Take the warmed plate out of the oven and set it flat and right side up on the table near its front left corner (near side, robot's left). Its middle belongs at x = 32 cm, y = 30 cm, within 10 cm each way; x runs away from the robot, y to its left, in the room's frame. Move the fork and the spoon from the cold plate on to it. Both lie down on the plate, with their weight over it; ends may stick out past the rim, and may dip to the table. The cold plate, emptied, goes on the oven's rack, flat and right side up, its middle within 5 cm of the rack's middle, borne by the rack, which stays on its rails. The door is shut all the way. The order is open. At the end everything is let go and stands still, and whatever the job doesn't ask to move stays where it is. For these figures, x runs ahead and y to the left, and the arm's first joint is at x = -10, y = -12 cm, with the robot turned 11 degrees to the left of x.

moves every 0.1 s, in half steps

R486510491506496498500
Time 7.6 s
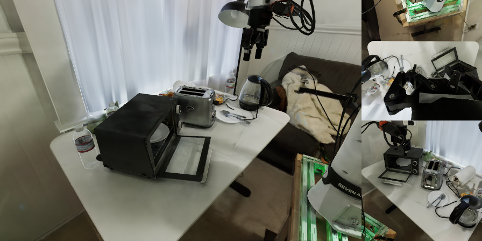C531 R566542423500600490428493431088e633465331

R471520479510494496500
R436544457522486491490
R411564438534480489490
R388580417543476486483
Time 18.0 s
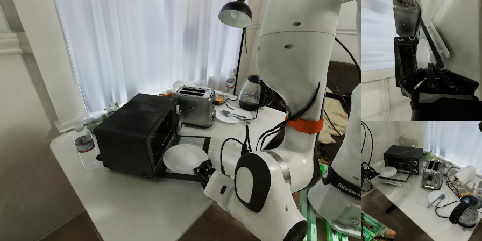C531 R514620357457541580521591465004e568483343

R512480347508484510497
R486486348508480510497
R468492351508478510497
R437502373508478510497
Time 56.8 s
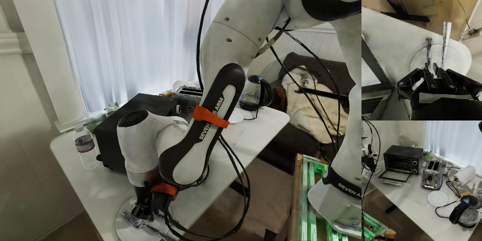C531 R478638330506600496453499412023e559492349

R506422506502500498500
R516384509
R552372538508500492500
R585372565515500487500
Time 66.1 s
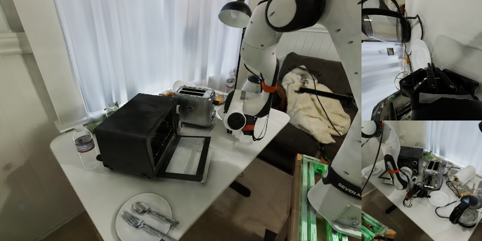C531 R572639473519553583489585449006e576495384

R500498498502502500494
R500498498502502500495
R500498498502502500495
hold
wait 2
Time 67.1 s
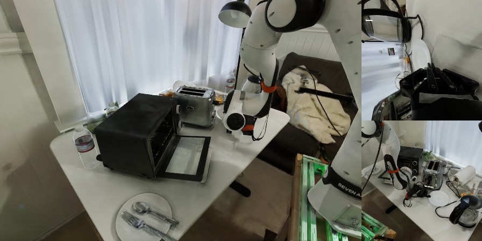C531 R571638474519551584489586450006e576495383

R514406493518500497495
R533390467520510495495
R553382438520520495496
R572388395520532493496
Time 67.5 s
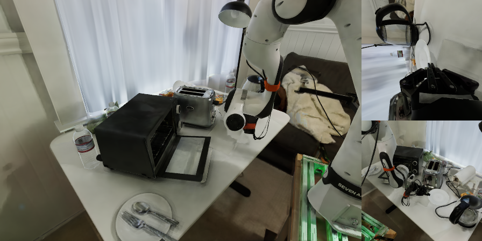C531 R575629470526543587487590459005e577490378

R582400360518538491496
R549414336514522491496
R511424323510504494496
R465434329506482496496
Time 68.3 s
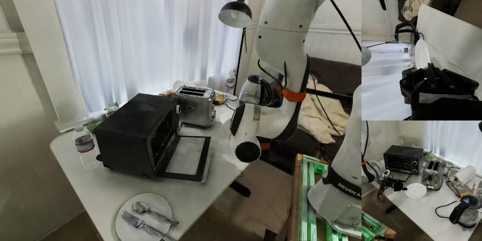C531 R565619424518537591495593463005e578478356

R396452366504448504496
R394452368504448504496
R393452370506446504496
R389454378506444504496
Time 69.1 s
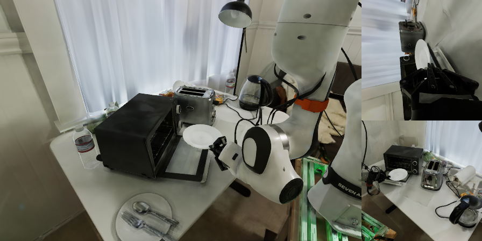C531 R527616387461537584515593466005e579475342

R361458478510428506496
R368462501508442504496
R373468519508454504496
R379478533504470500496
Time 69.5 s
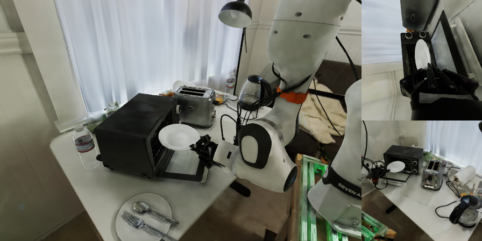C531 R508613384436533570520595474005e579475344

R383488537504478498496
R387498539502484496496
R390504541502486496496
R392506541502488494496
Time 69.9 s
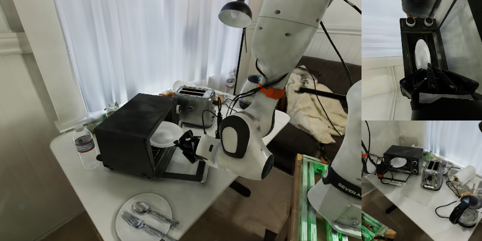C531 R493612388431532565522595476005e575478347

R394508542502490494496
R406510540502492494496
R415510536500492494496
R433514531500494494496
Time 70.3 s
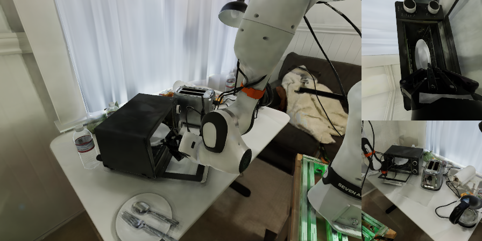C531 R480614392430533563523594476005e570482350

R445516526500494494496
R463516522502496494496
R477514517502494494496
R485506515502496496514
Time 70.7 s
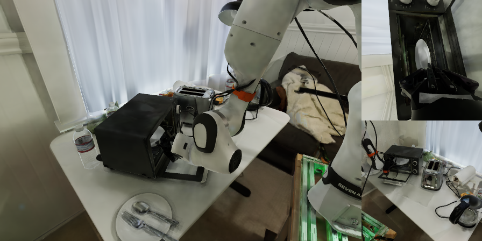C531 R475617394430535563524594475005e567485351

R491496512502496496513
R493492512502496496512
R500498510500496494500
R504500508500496494500
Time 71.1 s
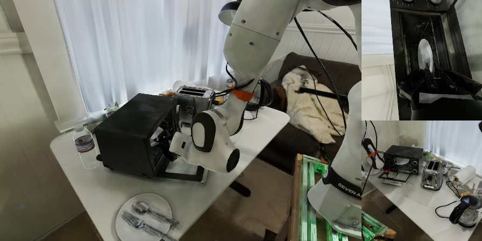C531 R474616394430533563523594476017e567485351

R504500508500496494500
R504500508500496494500
R504500508500496494500
R504500508500496494500
R504500508500496494500
R504500508500496494500
R504500508500496494500
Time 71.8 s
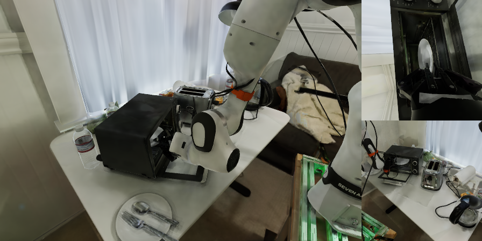C531 R474616394430533563524594477017e567485351

R518496497500496494500
R531492485500498494500
R562480457500498494500
R591468430498498494500
R614466395494516492500
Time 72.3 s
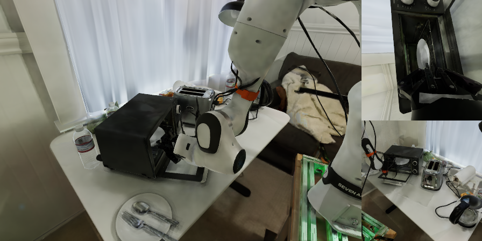C531 R479616389431536562526593475017e569483349

R625466371492532490500
R616468355490548488490
R582466391494536492490
R576476393492546490492
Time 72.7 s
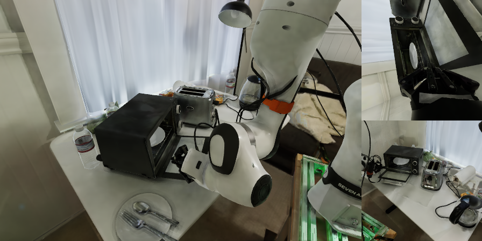C531 R494616368448546572525589461007e574478340

R580492401490556488495
R587508388487570485495
R564542403490560488493
R543578430494548490500
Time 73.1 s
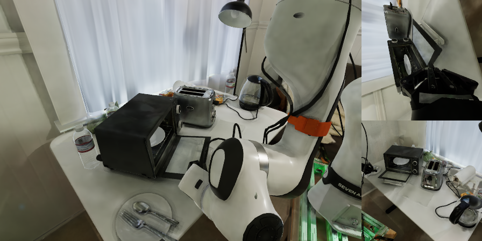C531 R506618351474555579516583447001e572479334

R525604479500532494500
R516614509502524496500
R509596530504516498500
R504570538506510500500
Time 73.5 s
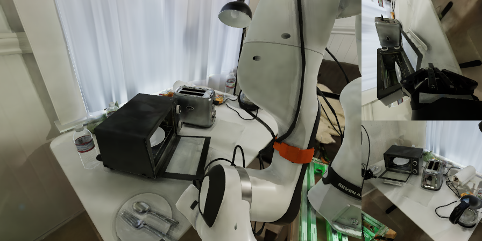C531 R511634349486558580513582444000e561489332

R494534546508506504500
R490510552508502506500
R490496556508500506500
R492490558506500506500
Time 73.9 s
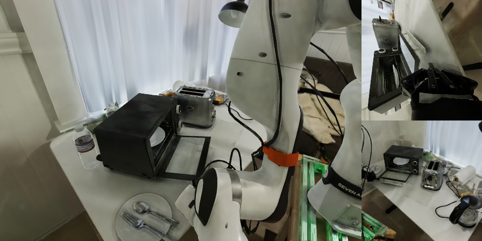C531 R511638355487556582512583445000e557493334

R496478550510500506500
R502466544514500507500
R501442532522498507500
R499420524528498509500
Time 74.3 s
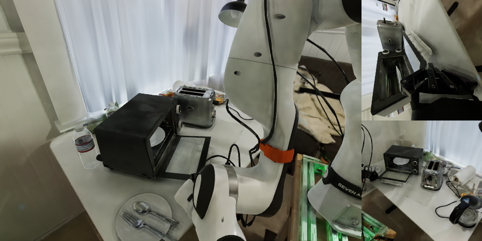C531 R511636360487551585511586450000e557493334

R487398519534496511500
R477378517536496511500
R463368522532498511500
R449364524526500509500
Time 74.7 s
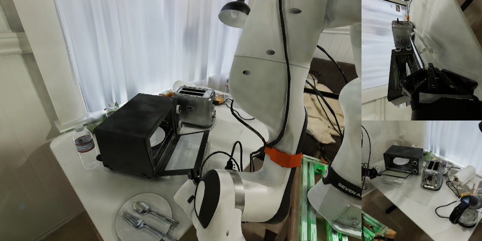C531 R508626362484539591509592462000e559491331

R435368529518502505500
R423372531514502503500
R411384534508502502500
R405396536504500500500
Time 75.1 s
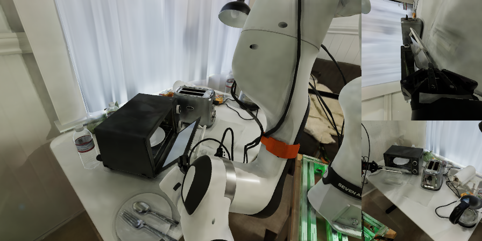C531 R498613364484535592507594466000e562487332

R401414536
R401430536500500500500
R411448534
R421462529
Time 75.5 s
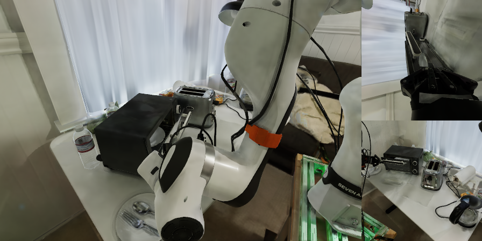C531 R486605368485535592506594466000e563487333

R431476525
R437486523
R443492520
R447496518
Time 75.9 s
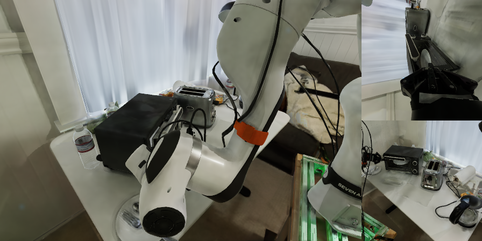C531 R480604370485535593506594466000e562488334

R459496516
R469496513
R476496511
R480494509
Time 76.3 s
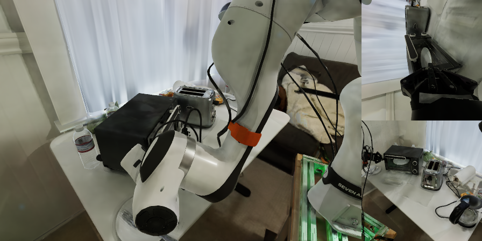C531 R477604371485535593506594466000e560489334

R482494509
R484494509
R490496506
R492496506
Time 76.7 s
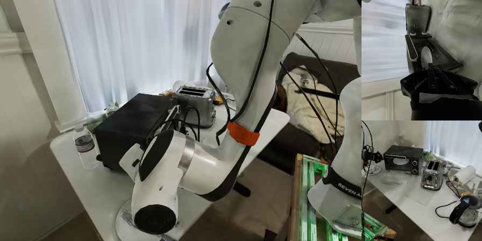C531 R476604371484535593507594466000e560489334

R492496506
R506494498
R520492491
R539486478498500500514
R561478465498500500511
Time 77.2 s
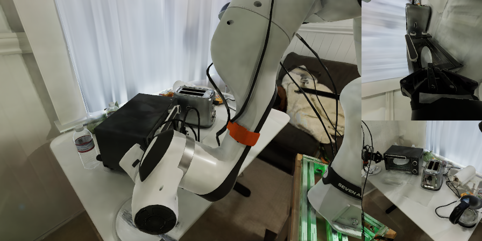C531 R476604370484535592507594466008e561489334

R572466457498500500527
R580456453500500502517
R578446455500502502534
R578442459500504504524
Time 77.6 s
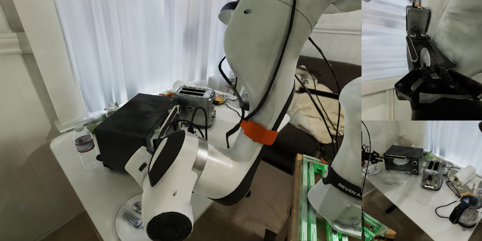C531 R481601364482536591509593465037e565485333

R575444465502504504530
R573446471504506504520
R563458481504506502512
R554468490504506502500
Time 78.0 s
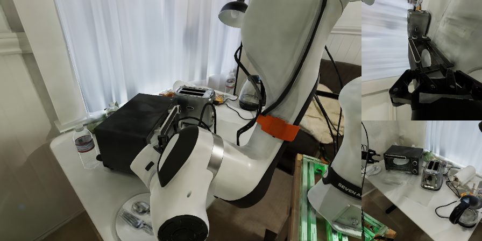C531 R485596360482537591509593464062e569482331

R546476496504506502500
R544480498504506502500
R542480498504506502500
R542480498504506502500
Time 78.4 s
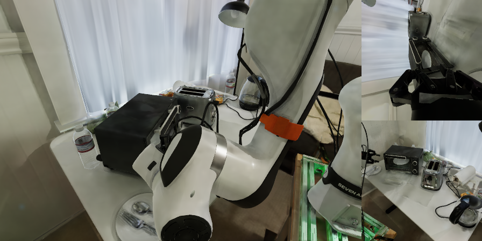C531 R487596360483536592509593465062e570481331

R534482497
R524486495
R512492498
R504498500
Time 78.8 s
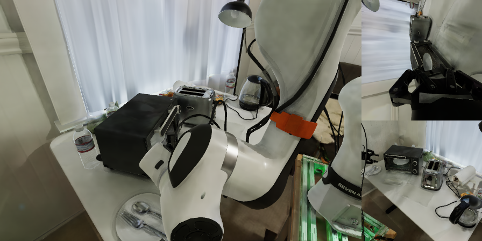C531 R491593360484535592507594466062e572479331

hold
R496504500
R496504500
R496504500
R496504500
R496504500
R496504500
R496504500
R496504500
R496504500
R496504500
R496504500
R496504500
R496504500
R496502500
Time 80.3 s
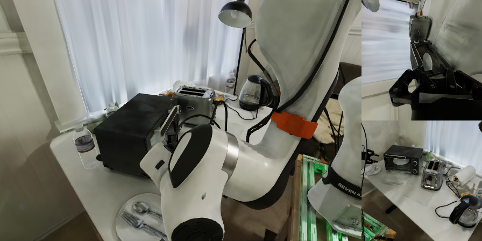C531 R491594360484535592507594466062e573479331

hold
hold
hold
hold
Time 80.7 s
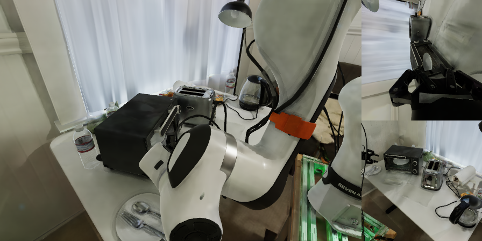C531 R491594360484535592507594466062e572479331

hold
hold
hold
hold
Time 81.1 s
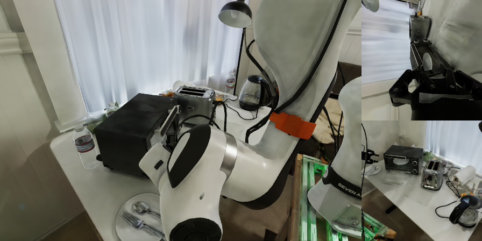C531 R491594360484535592507594466062e572479331

hold
hold
hold
hold
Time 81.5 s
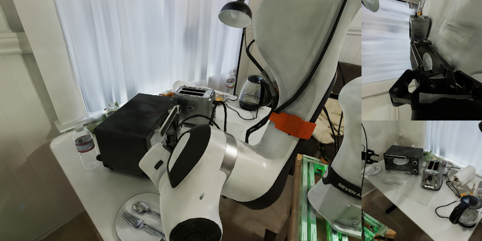C531 R491594360484535592507594466062e572479331

hold
hold
hold
